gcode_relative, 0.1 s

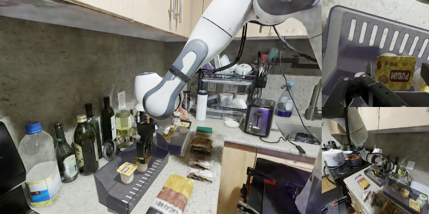R 583 102 71, 2 1 -100, -36 93 0, 76. Camera 200 578 487, 52 -80 -31, -84 -55 1

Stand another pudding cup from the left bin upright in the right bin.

G91 G1 X2.3 Y0.0 Z-1.5 A-0.1 B0.6 C0.0 S76.0
